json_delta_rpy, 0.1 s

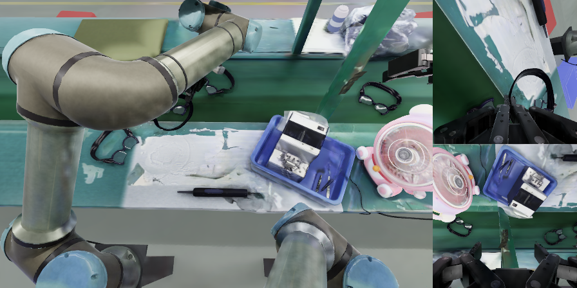R 373 -371 423, 48 -1 -88, 1 100 0, 87. L 582 120 106, -49 37 -79, -63 47 62, 4. Camera 53 2 741, 46 1 -89, 1 -100 -1

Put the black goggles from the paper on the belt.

{"left": {"position": {"x": 15.4, "y": 22.9, "z": 0.0}, "grip": 0.00}}
